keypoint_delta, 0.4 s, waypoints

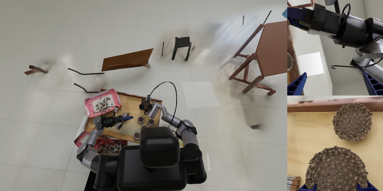R 4 1145 457, -29 82 49, 94 35 -3, 49. L -91 1033 320, 97 -7 25, -2 -98 -20, 87. Camera 1240, 1 89 45, 100 -1 0

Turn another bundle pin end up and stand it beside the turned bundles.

R528461473478476502433499470 L520499505501495497501503499
